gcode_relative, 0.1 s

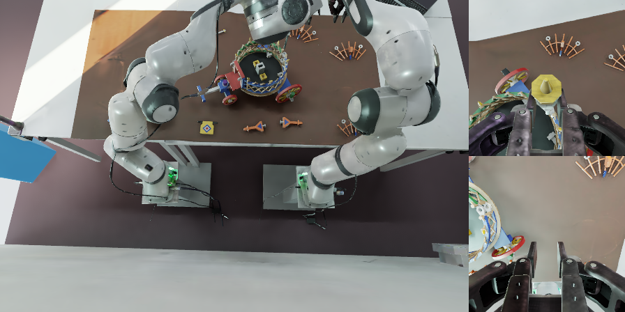R 544 -371 376, -2 -5 -100, 1 -100 5, 26. L 542 -191 372, 65 -17 -74, -25 -97 1, 26. Camera -219 11 1142, 25 1 -97, 3 -100 0

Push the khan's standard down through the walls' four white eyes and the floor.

T1 G91 G1 X0.0 Y0.0 Z0.0 A0.0 B0.0 C0.0 S25.7
T2 G91 G1 X0.0 Y-2.3 Z-1.0 A0.0 B-0.3 C-0.1 S0.2
